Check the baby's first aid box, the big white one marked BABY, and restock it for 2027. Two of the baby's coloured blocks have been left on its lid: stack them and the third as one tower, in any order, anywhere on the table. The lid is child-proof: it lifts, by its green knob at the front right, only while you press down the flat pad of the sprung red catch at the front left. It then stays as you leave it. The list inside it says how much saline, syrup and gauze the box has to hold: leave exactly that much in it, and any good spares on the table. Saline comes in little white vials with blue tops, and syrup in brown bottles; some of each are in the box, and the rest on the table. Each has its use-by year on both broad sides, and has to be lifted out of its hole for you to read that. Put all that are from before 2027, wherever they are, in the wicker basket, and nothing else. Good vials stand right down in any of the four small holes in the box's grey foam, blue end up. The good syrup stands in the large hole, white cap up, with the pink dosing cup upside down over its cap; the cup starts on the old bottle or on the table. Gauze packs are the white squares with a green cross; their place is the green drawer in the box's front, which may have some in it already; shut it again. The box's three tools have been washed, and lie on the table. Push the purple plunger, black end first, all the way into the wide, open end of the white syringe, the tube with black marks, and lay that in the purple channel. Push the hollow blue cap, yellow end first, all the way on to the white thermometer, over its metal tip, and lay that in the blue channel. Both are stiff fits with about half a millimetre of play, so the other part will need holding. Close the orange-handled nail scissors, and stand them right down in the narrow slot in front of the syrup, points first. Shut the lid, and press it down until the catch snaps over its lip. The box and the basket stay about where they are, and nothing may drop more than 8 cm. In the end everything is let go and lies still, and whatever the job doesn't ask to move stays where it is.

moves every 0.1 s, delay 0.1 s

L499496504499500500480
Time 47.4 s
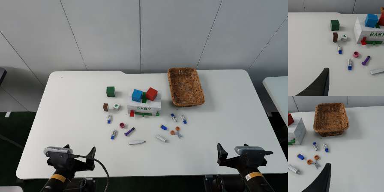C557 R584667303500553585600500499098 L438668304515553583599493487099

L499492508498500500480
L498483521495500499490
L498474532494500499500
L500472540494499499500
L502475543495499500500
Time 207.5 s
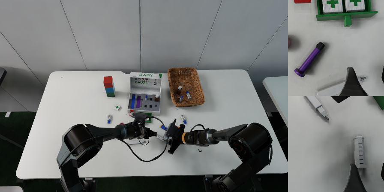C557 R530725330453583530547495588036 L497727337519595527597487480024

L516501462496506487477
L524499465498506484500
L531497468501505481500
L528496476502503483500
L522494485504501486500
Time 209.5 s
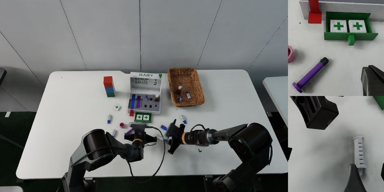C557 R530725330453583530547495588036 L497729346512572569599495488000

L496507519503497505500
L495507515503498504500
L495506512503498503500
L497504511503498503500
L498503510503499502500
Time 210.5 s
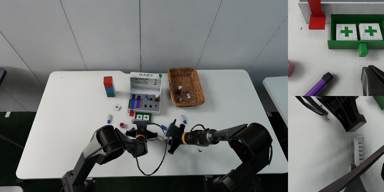C557 R530725330453583530547495588036 L496736352505572570600502491000

L498497504
L498497504
L498497504
L498497504
L498497503
L499498502
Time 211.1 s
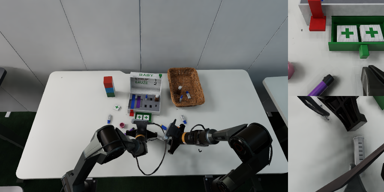C557 R530725330453583530547495588036 L496735353505570571600502492000

hold
hold
L500500503
L500500505
L502500513
L503500519
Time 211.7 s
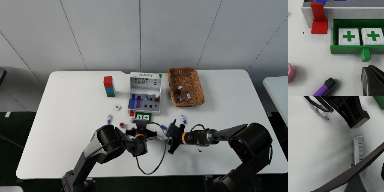C557 R530725330453583530547495588036 L495735355504569572600501493000

L504500523
L504501522
L504502516
L504502513
L503502511
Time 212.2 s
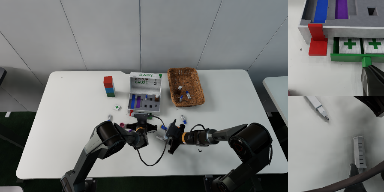C557 R530725330453583530547495588036 L496734364504569573600501493000

L503502510
L504502507
L504502507
L503502507
L503502507
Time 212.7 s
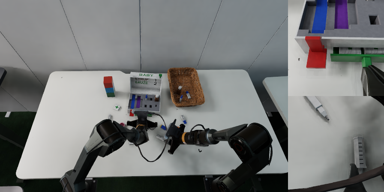C557 R530725330453583530547495588036 L497734368504569572600502493000

L503502506
L503502505
L503502502
L503502500
L503502499
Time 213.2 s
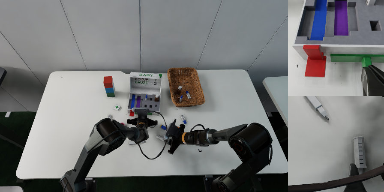C557 R530725330453583530547495588036 L497734370504569572600502493000

L503502499
L503502499
L503502499
L502502499
L503502499
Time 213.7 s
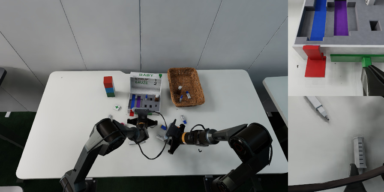C557 R530725330453583530547495588036 L497734370504569572600502492000

L503498496
L503494492
L497485491500503500500
L490476491501504500500
L479469495504508503500
L471466501506511505500
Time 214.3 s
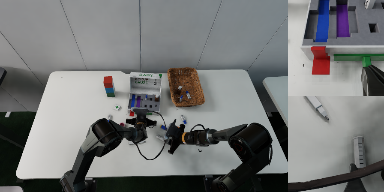C557 R530725330453583530547495588036 L494729368506569573599503489000

L465470505507514507500
L463475506507515508500
L471483504505513506500
L470489497504514506537
L468493492503517507537
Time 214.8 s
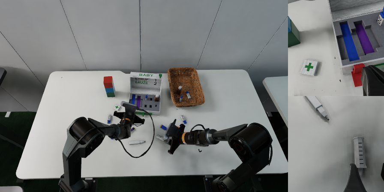C557 R530725330453583530547495588036 L480719371513563576595515471011

L476495491502513506525
L478502484500514505506
L478508477499516504500
L483508479499513503500
L490508475499513500500
